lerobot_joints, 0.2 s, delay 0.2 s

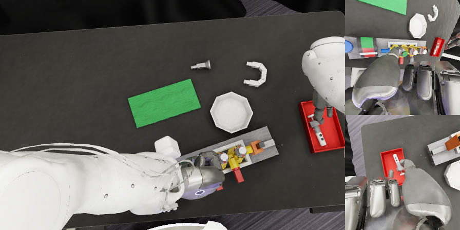R joints 106 -21 -85 55 -19 41 -28, 414 -429 86, -77 -7 -64, -43 80 43, 35, tips -51 -75 200, -48 -118 198, -28 -76 99, -8 -78 92, 10 -84 81. L joints 125 2 -58 115 -148 -12 -29, 319 -82 154, 61 -30 -74, -43 -90 1, 38, tips -46 76 200, -44 122 200, -19 77 101, 2 79 94, 19 86 84. Camera 241 7 956, 25 -2 -97, -10 -100 0
{"right_j1.pos": 106.2, "right_j2.pos": -21.1, "right_j3.pos": -85.2, "right_j4.pos": 54.7, "right_j5.pos": -19.0, "right_j6.pos": 41.0, "right_j7.pos": -28.3, "right_grip.pos": 37, "right_thumb_x.pos": -50.8, "right_thumb_y.pos": -75.5, "right_thumb_z.pos": 200.0, "right_index_x.pos": -47.5, "right_index_y.pos": -118.4, "right_index_z.pos": 198.0, "right_middle_x.pos": -27.8, "right_middle_y.pos": -76.2, "right_middle_z.pos": 99.2, "right_ring_x.pos": -7.8, "right_ring_y.pos": -78.0, "right_ring_z.pos": 92.4, "right_little_x.pos": 10.2, "right_little_y.pos": -84.1, "right_little_z.pos": 81.3, "left_j1.pos": 125.0, "left_j2.pos": 2.1, "left_j3.pos": -57.9, "left_j4.pos": 114.8, "left_j5.pos": -148.3, "left_j6.pos": -12.4, "left_j7.pos": -28.9, "left_grip.pos": 40, "left_thumb_x.pos": -46.2, "left_thumb_y.pos": 76.1, "left_thumb_z.pos": 200.2, "left_index_x.pos": -43.5, "left_index_y.pos": 122.1, "left_index_z.pos": 200.3, "left_middle_x.pos": -18.6, "left_middle_y.pos": 77.5, "left_middle_z.pos": 101.1, "left_ring_x.pos": 1.5, "left_ring_y.pos": 79.4, "left_ring_z.pos": 94.4, "left_little_x.pos": 19.5, "left_little_y.pos": 85.8, "left_little_z.pos": 83.7}

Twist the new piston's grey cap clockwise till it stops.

{"right_j1.pos": 106.2, "right_j2.pos": -21.1, "right_j3.pos": -85.2, "right_j4.pos": 54.7, "right_j5.pos": -19.0, "right_j6.pos": 41.0, "right_j7.pos": -28.3, "right_grip.pos": 39, "right_thumb_x.pos": -50.8, "right_thumb_y.pos": -75.6, "right_thumb_z.pos": 200.0, "right_index_x.pos": -47.3, "right_index_y.pos": -117.8, "right_index_z.pos": 197.8, "right_middle_x.pos": -27.8, "right_middle_y.pos": -76.2, "right_middle_z.pos": 99.2, "right_ring_x.pos": -7.8, "right_ring_y.pos": -78.0, "right_ring_z.pos": 92.4, "right_little_x.pos": 10.2, "right_little_y.pos": -84.1, "right_little_z.pos": 81.3, "left_j1.pos": 128.9, "left_j2.pos": -2.1, "left_j3.pos": -55.1, "left_j4.pos": 117.5, "left_j5.pos": -147.5, "left_j6.pos": -13.3, "left_j7.pos": -25.0, "left_grip.pos": 0, "left_thumb_x.pos": -35.7, "left_thumb_y.pos": 96.1, "left_thumb_z.pos": 190.6, "left_index_x.pos": -36.3, "left_index_y.pos": 101.3, "left_index_z.pos": 191.3, "left_middle_x.pos": -18.6, "left_middle_y.pos": 77.5, "left_middle_z.pos": 101.1, "left_ring_x.pos": 1.5, "left_ring_y.pos": 79.4, "left_ring_z.pos": 94.4, "left_little_x.pos": 19.5, "left_little_y.pos": 85.8, "left_little_z.pos": 83.6}
